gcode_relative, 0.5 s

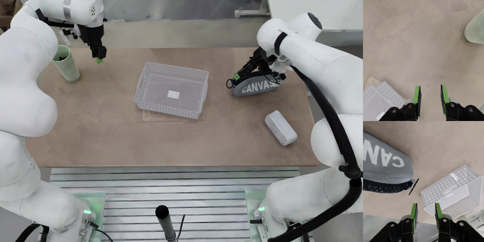R 497 -261 148, 4 51 -86, -76 57 31, 30. L 561 302 179, -18 12 -98, 81 58 -8, 33. Camera -173 -26 1063, 45 0 -89, -1 -100 0

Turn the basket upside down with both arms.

T1 G91 G1 X-14.3 Y32.5 Z-0.6 A5.9 B9.6 C-16.0 S30.3
T2 G91 G1 X-12.8 Y-55.0 Z-12.8 A-14.4 B3.5 C14.4 S32.7
